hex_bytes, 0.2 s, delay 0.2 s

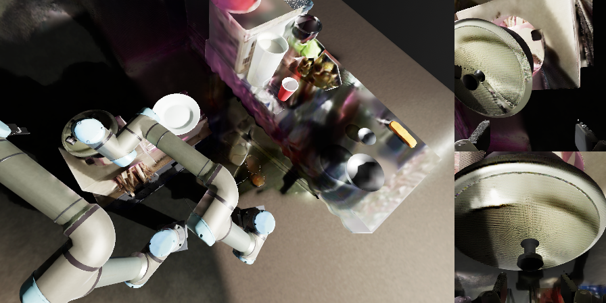R -549 731 347, -62 70 35, -50 0 -87, 60. L -708 666 272, 11 88 46, -86 31 -40, 87. Camera 1185, 8 94 34, 100 -9 0

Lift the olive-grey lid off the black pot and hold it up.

8237FA87D8008008004FF800800800800800800018
